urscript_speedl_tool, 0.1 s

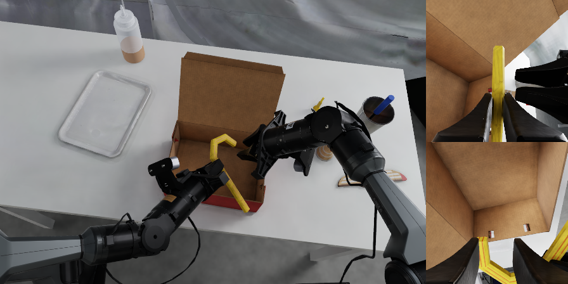R 107 657 283, -56 81 15, -38 -9 -92, 29. L 35 654 240, 56 39 74, 61 -79 -5, 10. Camera 851, 4 91 41, 100 -5 0

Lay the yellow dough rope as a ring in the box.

speedl(in_tool([0.073, 0.122, -0.008, -0.14, 0.11, -0.07]), a=5) # right
rq_move(154) # right
speedl(in_tool([0.000, 0.000, 0.000, 0.02, 0.03, 0.01]), a=5) # left
rq_move(255) # left
